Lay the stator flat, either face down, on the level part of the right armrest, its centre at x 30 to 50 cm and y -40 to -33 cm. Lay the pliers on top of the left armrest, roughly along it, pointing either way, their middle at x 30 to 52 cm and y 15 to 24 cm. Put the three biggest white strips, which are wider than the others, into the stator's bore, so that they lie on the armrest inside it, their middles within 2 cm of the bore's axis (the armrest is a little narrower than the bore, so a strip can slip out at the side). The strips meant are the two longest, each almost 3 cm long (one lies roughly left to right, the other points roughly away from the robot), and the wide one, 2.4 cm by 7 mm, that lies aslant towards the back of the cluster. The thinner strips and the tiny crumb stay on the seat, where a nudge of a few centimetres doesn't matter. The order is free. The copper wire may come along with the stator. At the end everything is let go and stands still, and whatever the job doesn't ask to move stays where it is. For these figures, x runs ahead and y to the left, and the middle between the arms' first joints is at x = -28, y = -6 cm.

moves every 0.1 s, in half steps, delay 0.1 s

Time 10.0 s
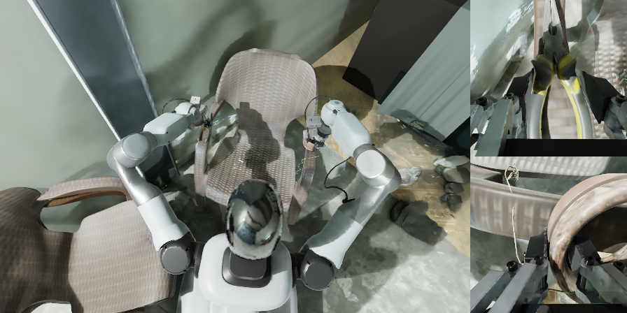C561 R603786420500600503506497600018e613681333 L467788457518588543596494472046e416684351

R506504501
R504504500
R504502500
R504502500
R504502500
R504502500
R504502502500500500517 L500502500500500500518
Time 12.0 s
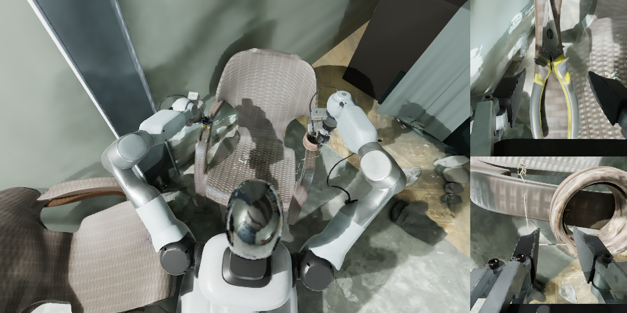C561 R601768420497600505512495599033e613675329 L466775454518588544596494473062e413676344

R379496519508532524493 L458462439
R370512516509534527493 L450484429
R373534513506534525491e498510508 L446498424e465468431
R378550507502534523494e494516517 L448500423e474464431
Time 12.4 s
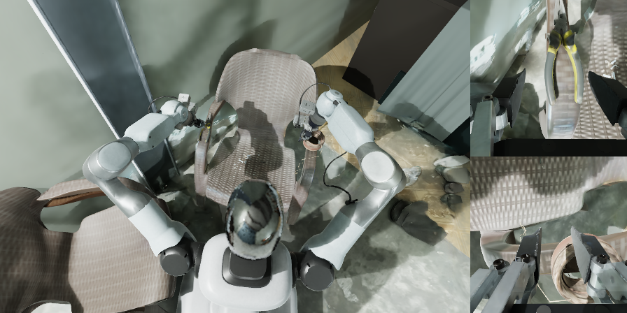C561 R576769425480597515538494592027e613676330 L455770441518588544596493473062e405670332

R392572507498530517495 L447496427
R398588503497526516500 L448498425
R410604502493522514500 L448498425e468486424
R420610499492520512500e466544550 L448498425e480478423
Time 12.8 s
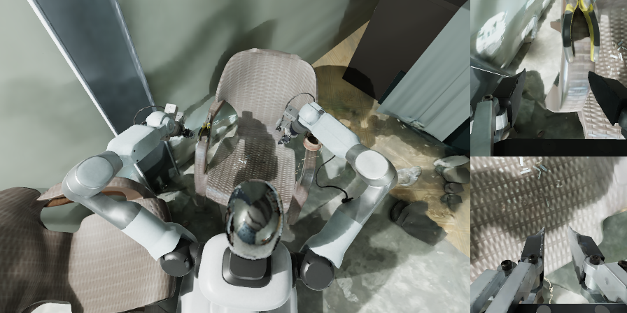C561 R558783427473594519556499583022e612682335 L445769428518588544596494473062e398668318

R428616502491520509500e455542551 L445496426
R436616504492518507500 L449498428
R434618503491518509500 L455498433e489488428
R431614504490518511500e449564549 L459498438e508472435
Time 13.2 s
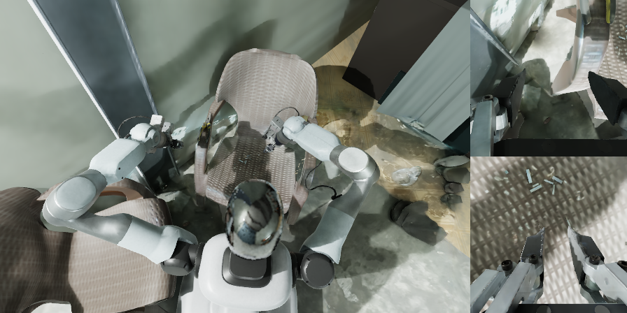C561 R542809428468593518569510572022e604694346 L433768412518588544596493473062e392666301

R437600507493516510500e443552543 L460496449
R454590508495514506500 L468500457
R468568506496510505500 L479498470e527466473
R473550505496508503500 L484500474e542454487
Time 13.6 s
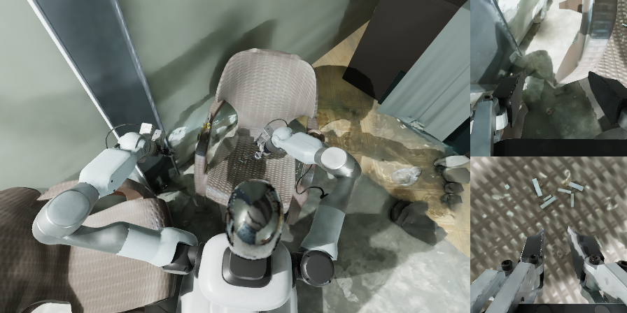C561 R531827429464592516575518564022e596705353 L427768404519588544596493473062e394662292

R481520506e475508510 L486500487
R491506505e482496505 L495502493
hold
R501498503
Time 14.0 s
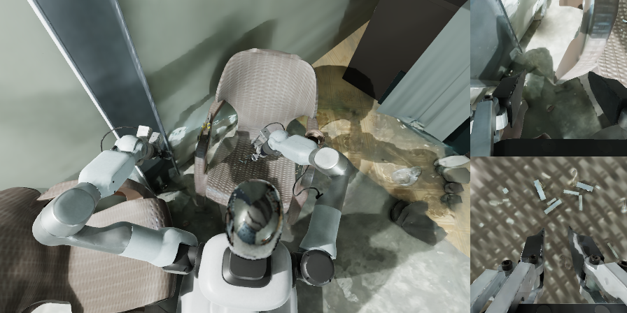C561 R529830429464592517576519562022e593707354 L425768402518588544596494473062e397658291

hold
hold
hold
hold
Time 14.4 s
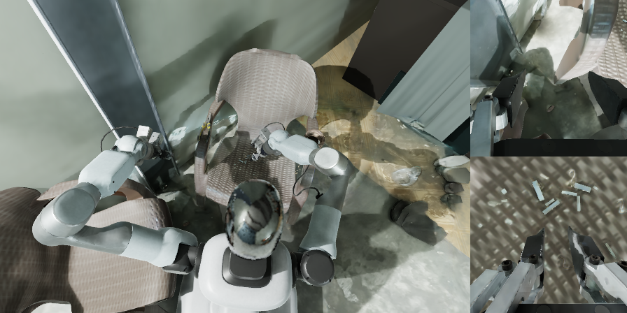C561 R529829430464592517576519562022e593708355 L425768402518588544596494473062e398658291

R483506507501488503500
R466514515502478505500
R455526524504470506500
R450532529505464507500
R455538529504470506500
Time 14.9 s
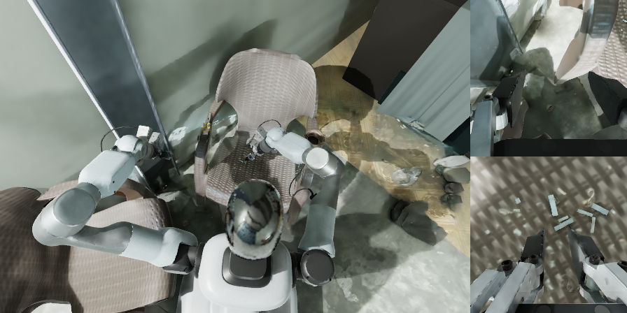C561 R521832432457590511562521576022e586713357 L425768402518588544596494473062e398658290

R465542525503478504500
R484542514504490502500
R496538505
R501528498
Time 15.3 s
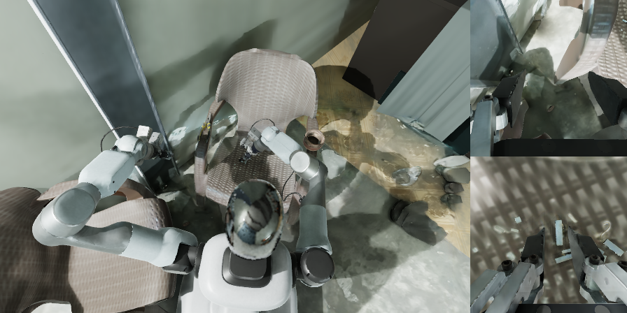C561 R514840435453588507551521584022e576724360 L425768402518588544596494473062e398658290

R499518497e504526497
R499512497e508520497
R498510495
R504512493
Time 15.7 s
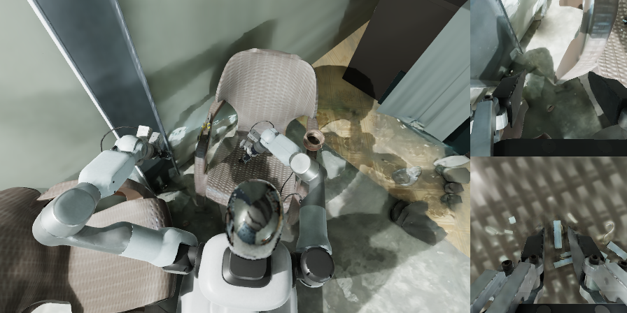C561 R514842435453588507551520584022e576727359 L425768402518588544596494473062e398658290

R503516488
R503516488498500499485
R503514488496500498485
R504514491496500498489
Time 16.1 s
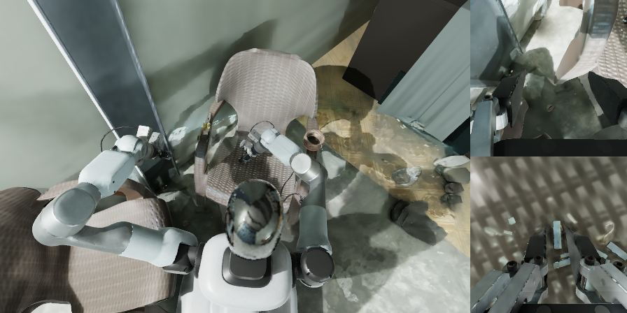C561 R513843435452588507551521584009e577727359 L425768402518588544596494473062e398658290

R505512494
R505512494
R505512494
R505512494
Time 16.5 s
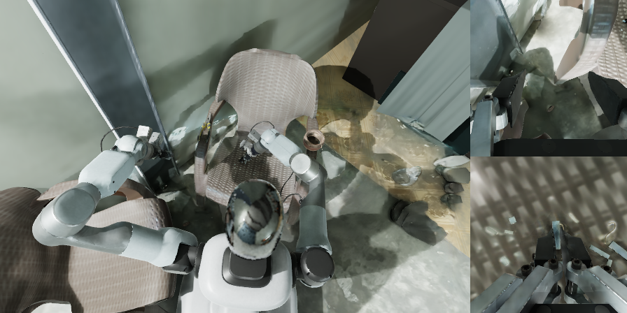C561 R513843435452588507551521583006e576728359 L425768402518588544596494473062e398658290

R506504496499500497507
R504498500
R506484501
R506472505e514490498
R508456511e521482499
R507448512
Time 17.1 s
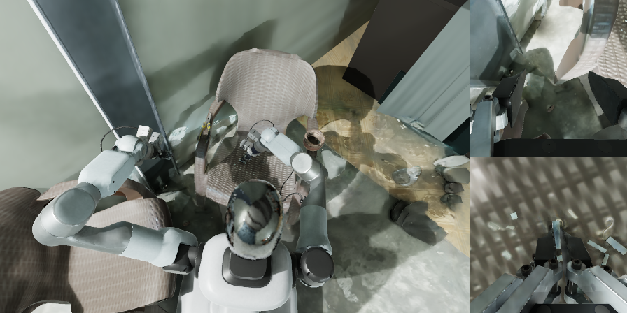C561 R515839435454589506551521583006e577726359 L425768402518588544596494473062e398658290

R505464507
R503486504
hold
hold
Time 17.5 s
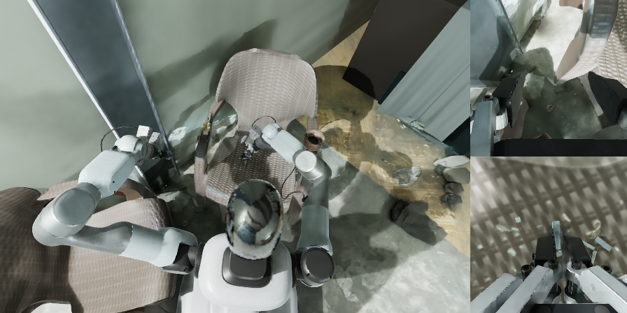C561 R515835436454588506551521584006e580722359 L425768402518588544596494473062e398658290

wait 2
R518474500501498498500
R532452498503496495500
R550418502506494492500
R558402500505494489500
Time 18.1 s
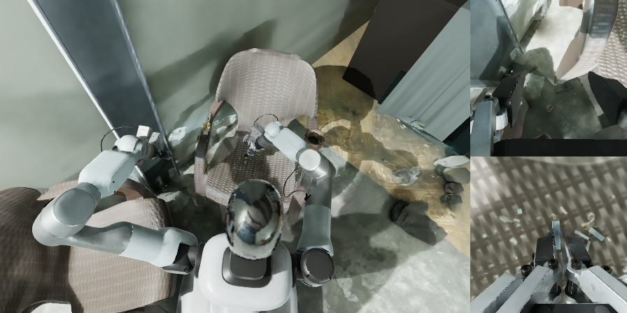C561 R521826436456590507549518585006e584715357 L425768402518588544596494473062e398658290

R569390496506492487500
R572384495507492486500
R572382495507492486500
R569382496506490487500
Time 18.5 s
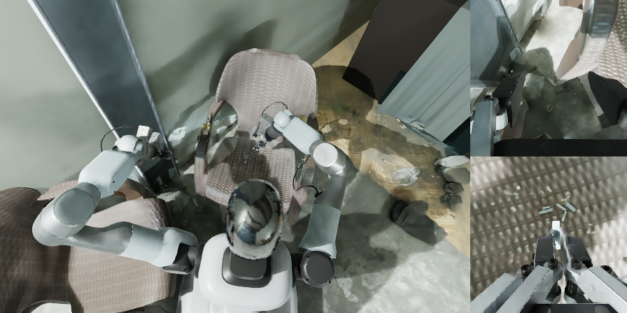C561 R536804436465593509546509588006e591697352 L425768402518588544596494473062e398658290

R572384495506492487500
R576384499509492487500
R584392497507490486500
R590398498507490486500
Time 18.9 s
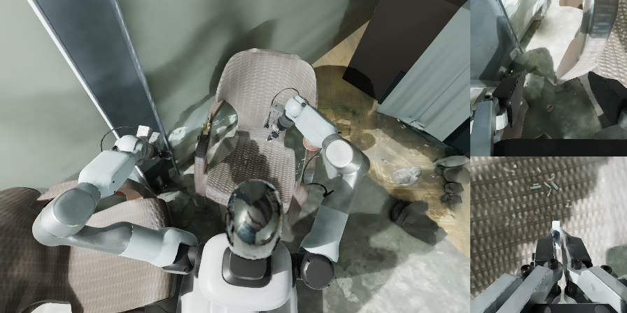C561 R549784435472596510541502591006e595683346 L425768402518588544596494473062e398658290

R604414497505488485500
R613426497503486484500
R628450498502486483500
R635466497500486482500
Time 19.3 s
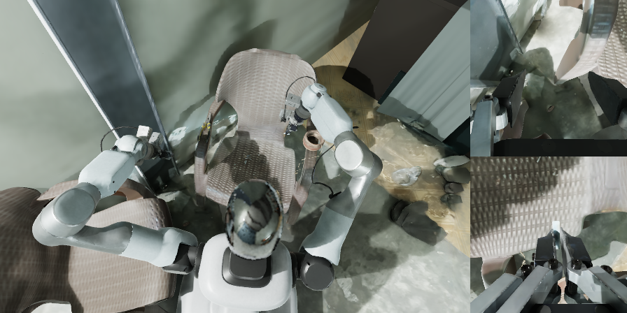C561 R570768433483598510531496595006e597674339 L425768402518588544596494473062e398658290

R638484496499486484500
R637492498499484484500
R614514498498488486500
R588536498498492490500
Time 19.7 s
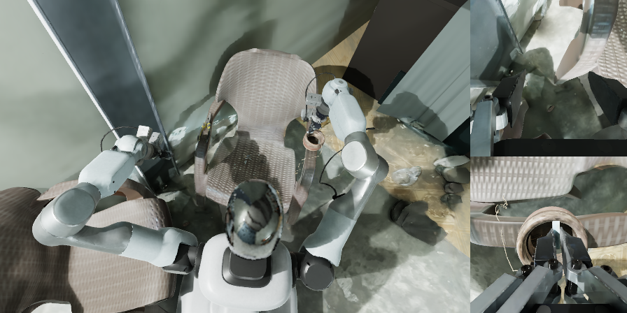C561 R597765432494599508519494598006e601674338 L425768402518588544596494473062e398658290

R543558499498496495500
R515566501
R498564499496500498500
R498560499495500496500
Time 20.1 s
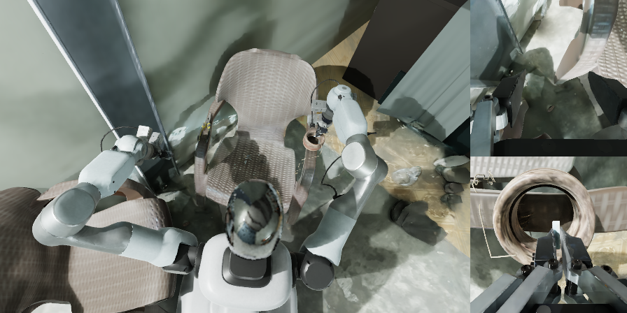C561 R605778432497600506517494598006e603680340 L425768402518588544596494473062e398658290

R501550503
R499544502499498497500
R500524500
R498510499
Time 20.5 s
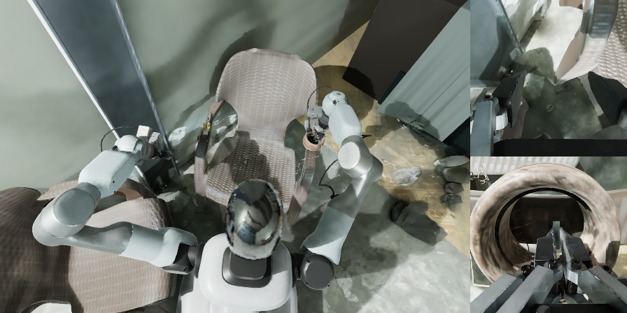C561 R606786433499600505517495599006e602683342 L425768402518588544596494473062e398658290

hold
R496498503
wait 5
R500500500500500500514
R500500500500500500508
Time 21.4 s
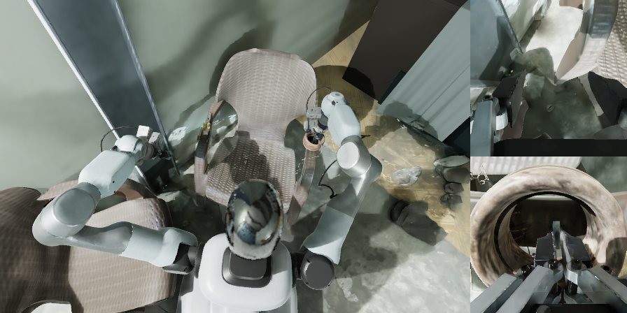C561 R605786433500600505516495599008e602684343 L425768402518588544596494473062e398658290

R500500500500500500505
hold
hold
hold
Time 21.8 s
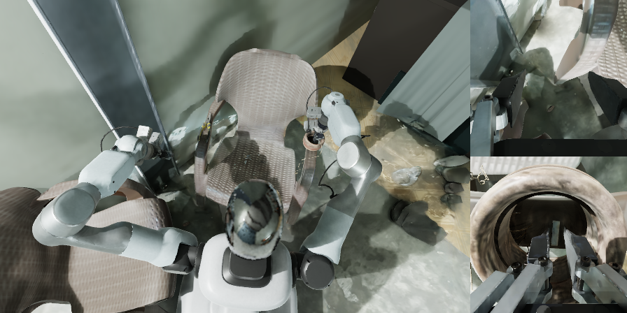C561 R605786433500600505516495599014e602683343 L425768402518588544596494473062e398658290

R499472497501500503500
R499444497
R501414498503502504500
R498400499504502506500
R453426510506514514506
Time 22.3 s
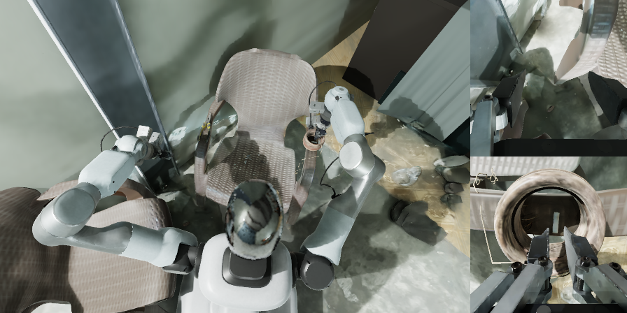C561 R605772432497600505516495599014e602679340 L425768402518588544596494473062e398658290

R410460520510528521506
R380494517510532525512
R370504514509534527509
R373520513507536526511
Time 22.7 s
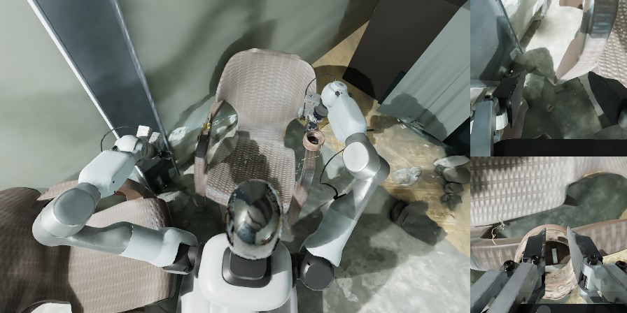C561 R583767437483597516540492591024e602675337 L425768402518588544596494473062e398658290

R378534512505534522508
R387558507502534519508
R394576506500534518505
R408594502496532513500e480534532
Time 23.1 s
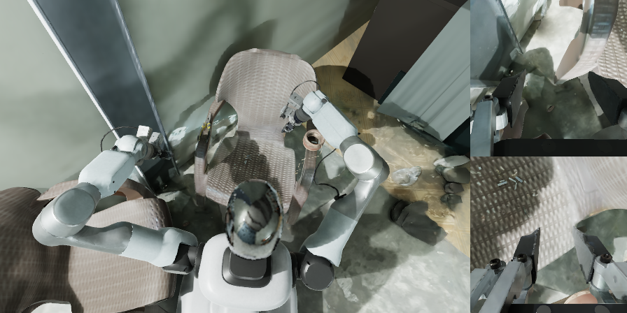C561 R563774441475593526562494578033e603678339 L425768402518588544596494473062e398658290

R418606500493530510500e463534540
R430614501493528505500
R434618499493530505500
R435616501493530505500e451556545
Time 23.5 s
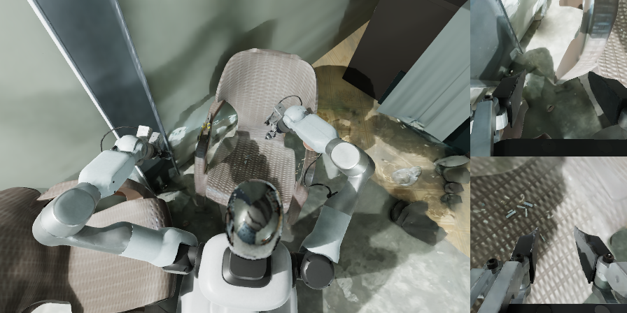C561 R546797444475592530581502559034e596689347 L425768402518588544596494473062e398658290

R430614501492528507500e440558544
R441614507494526504500
R445616507494526504500
R454608504496518505500
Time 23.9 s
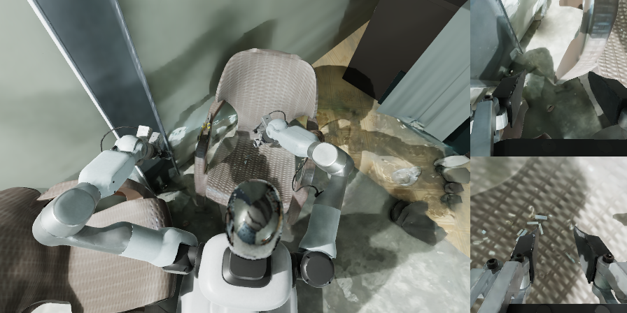C561 R532820444478593531591508541034e587702355 L425768402518588544596494473062e398658290

R465598503496512503500
R487576505497508501500
R492560503
R499530502
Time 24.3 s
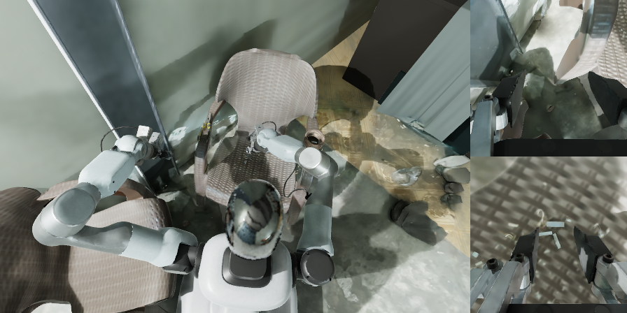C561 R527836445478593530593511536034e581714358 L425768402518588544596494473062e398658290

R502510501e507514499
Re510508498
hold
R507502499
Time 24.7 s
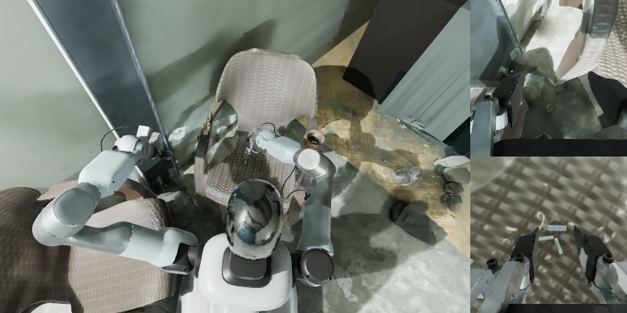C561 R526838445478593531593510536034e581717359 L425768402518588544596494473062e398658290

R505502498
R505502498
hold
hold
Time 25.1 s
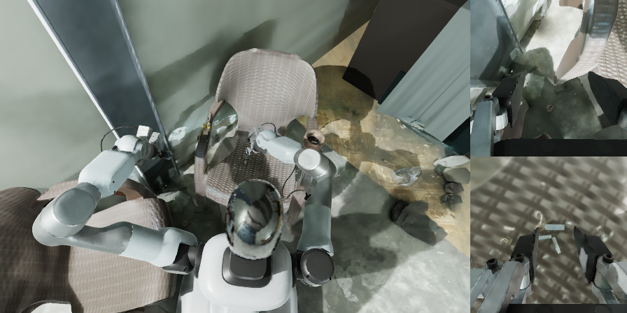C561 R527838445478593531593510536034e581717359 L425768402518588544596494473062e398658290

hold
hold
R497516501500504500500
R494530504500510500500
R490534502500508500500
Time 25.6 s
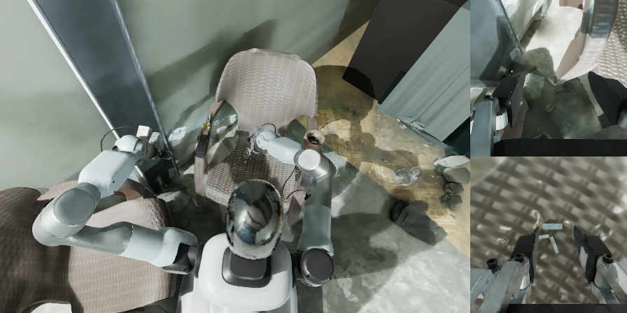C561 R528841445480593531594510533034e581719359 L425768402518588544596494473062e398658290

R487530500
R492518503
R495512502
R497508501e505514498
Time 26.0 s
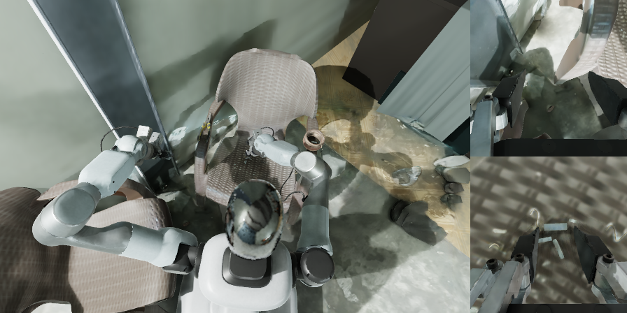C561 R526845445480593531594510531034e579723359 L425768402518588544596494473062e398658290

R496510498e505516498
R497512492
R497514487
R497514487497500501483
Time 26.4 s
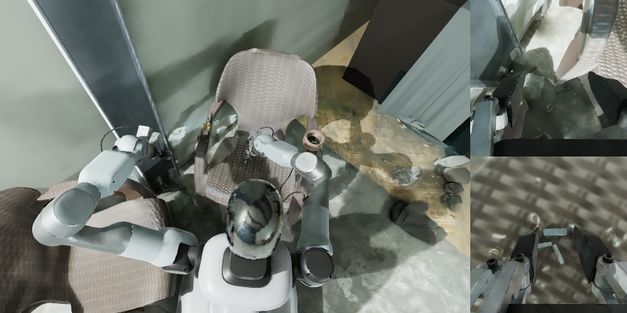C561 R526845446479592533594510531034e580724359 L425768402518588544596494473062e398658290

R499514488497500501483
R501512489498500499487
R504512491499500497495
R504512491
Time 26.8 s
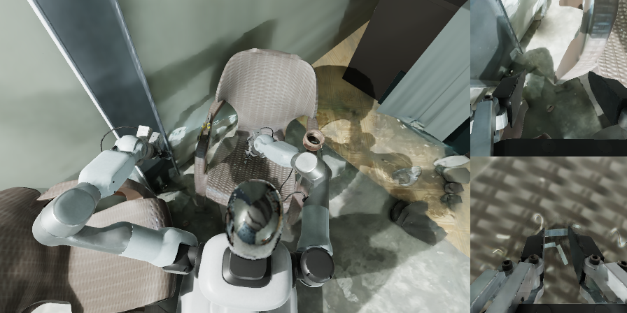C561 R525845446479592533594511531022e580724359 L425768402518588544596494473062e398658290

R505512489
R505512489496500498506
R504506493
R504500497
R503486499
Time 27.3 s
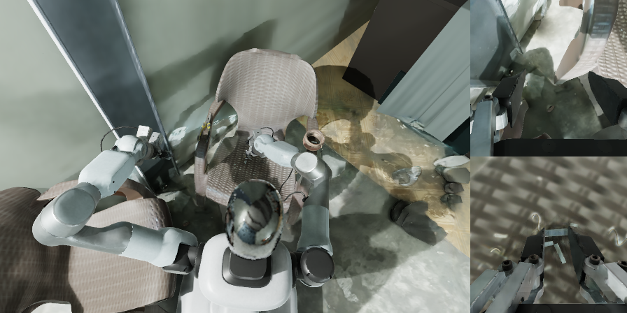C561 R526845445479593532595511531022e580724359 L425768402518588544596494473062e398658290

R502472501
R502456505
R505448509
R501466507
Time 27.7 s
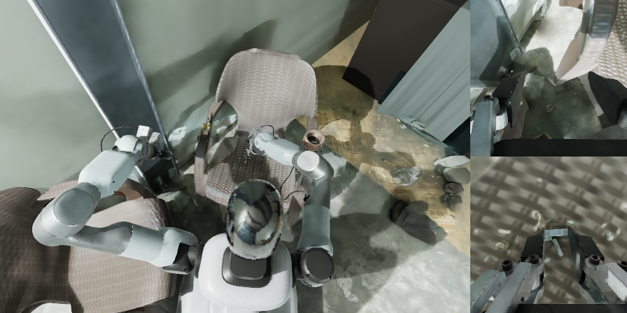C561 R527840445480593531594510531022e581721359 L425768402518588544596494473062e398658290

R498488504
hold
hold
R509476495503494499500
R521452494503488499500
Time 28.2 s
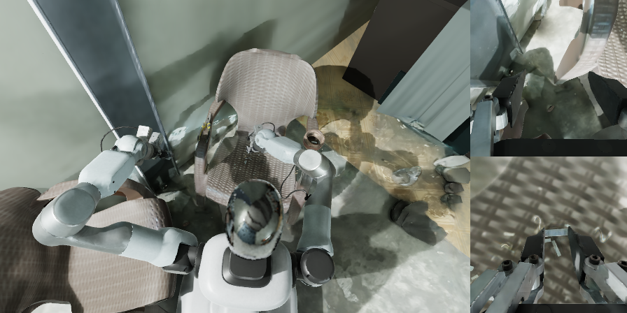C561 R527836445479593531594510533022e584716358 L425768402518588544596494473062e398658290

R538418496504482497500
R546402496504478495500
R551388492507476495500
R553384488507474495500
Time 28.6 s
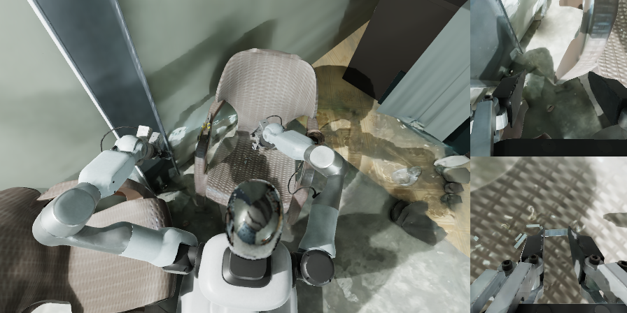C561 R536818444477592530588506547022e591703354 L425768402518588544596494473062e398658290

R553382488504472495500
R556380490504472495500e516402459
R557380492507474495500e504400455
R563380495508474493500
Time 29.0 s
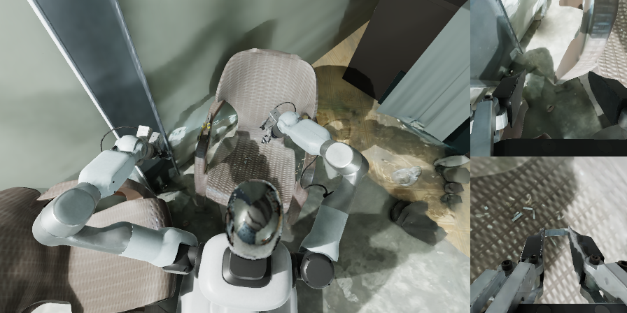C561 R547794441474592528576502564022e597686346 L425768402518588544596494473062e398658290

R567386491505472494500
R576390491506470492500
R592404490503466488500e496442462
R602414488502464487500e493454470
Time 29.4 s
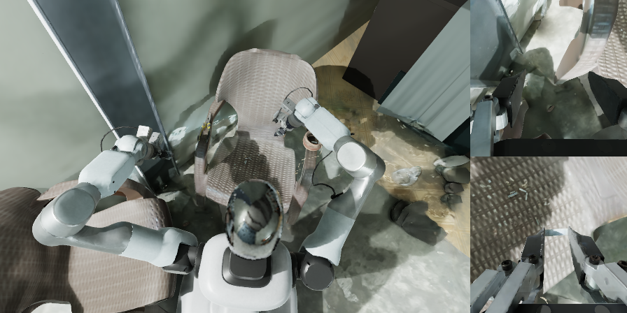C561 R558776438473593524561497579022e599674338 L425768402518588544596494473062e398658290

R622442487500464482500
R625460486497462483500
R633480483495462482500
R632490485495462482500
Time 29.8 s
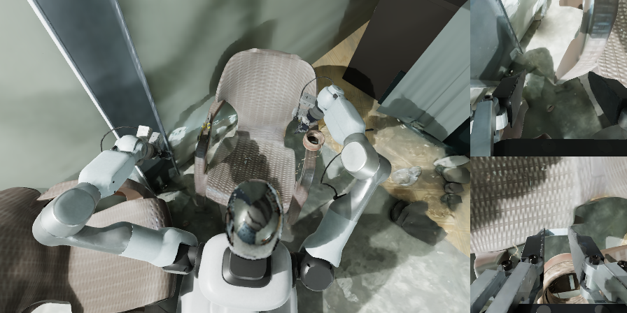C561 R585765433479597514531493595022e600671335 L425768402518588544596494473062e398658290

R608516489496470485500
R584534492497478487500
R541554493496488494500
R513562500
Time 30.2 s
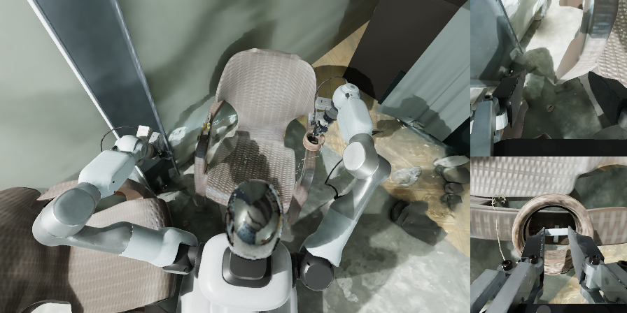C561 R602771431485599508514494599022e602675338 L425768402518588544596494473062e398658290

R496560503
R493554501
R493546501497500501500
R493542501e504528515
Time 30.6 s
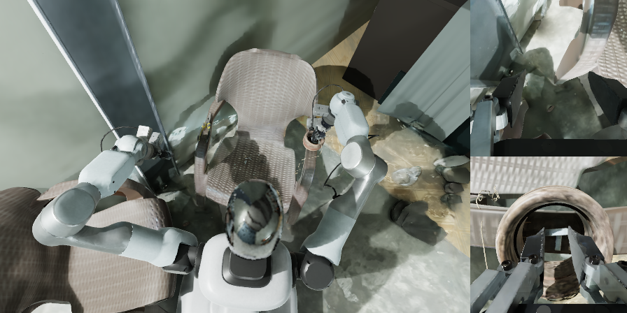C561 R601781431485599508514494599022e603679340 L425768402518588544596494473062e398658290

R494522504
R496504503
R501498503
R501498503
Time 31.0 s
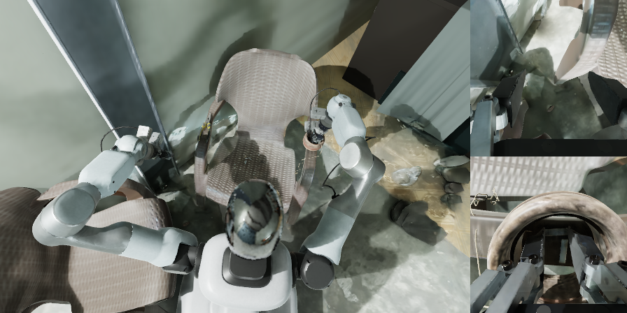C561 R600786431485599507514495599022e603682341 L425768402518588544596494473062e398658290

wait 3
R500498500498500499514
R500500500498500499506
hold
R498504499
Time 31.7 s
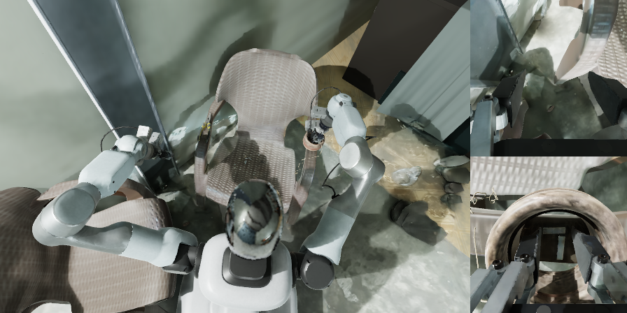C561 R601785432485599507515496599029e603682342 L425768402518588544596494473062e398658290

hold
hold
R504470497502500501500
R509440495
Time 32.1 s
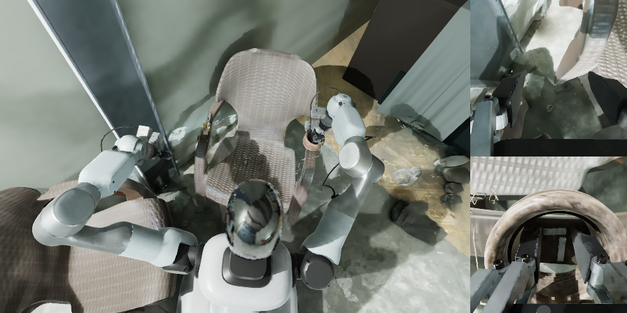C561 R600785431485599506514496599029e603681341 L425768402518588544596494473062e398658290

R505408498504500500500
R496396498
R441434502502506501504
R389476508502510501500
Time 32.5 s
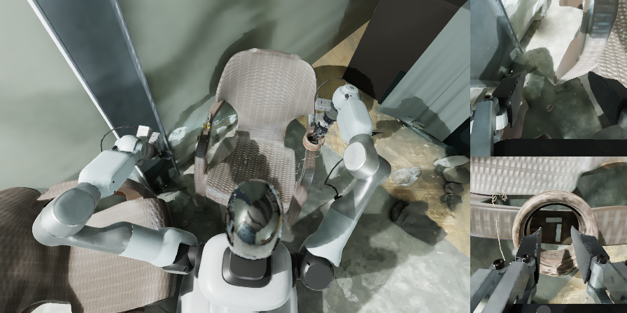C561 R598767432486599509518493598029e601674338 L425768402518588544596494473062e398658290

R356508503498506504508
R361516501497506505507
R374536503496506507507e479520525
R375556501495504511505e487538531
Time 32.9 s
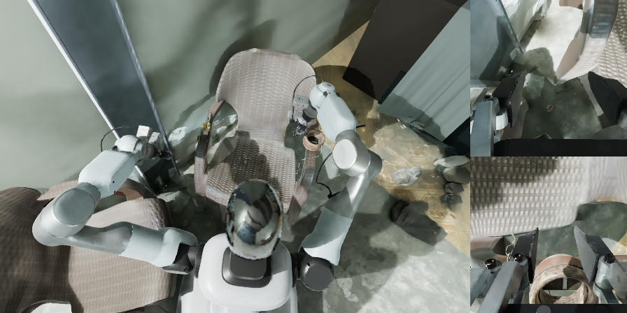C561 R570770433483598510523494597037e593673340 L425768402518588544596494473062e398658290

R383582498492502516500
R398596499490502515500
R412608502489502517500
R420612503491500518500e499596544
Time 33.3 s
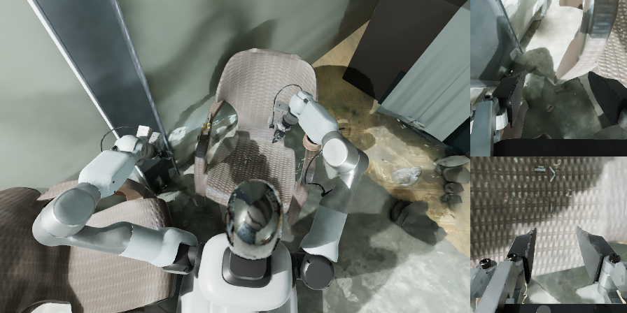C561 R549788433472596504525503597039e590685348 L425768402518588544596494473062e398658290

R425614503493500519500e501606538
R422612500492502521500
R428614502490500520500
R425614503491500518500
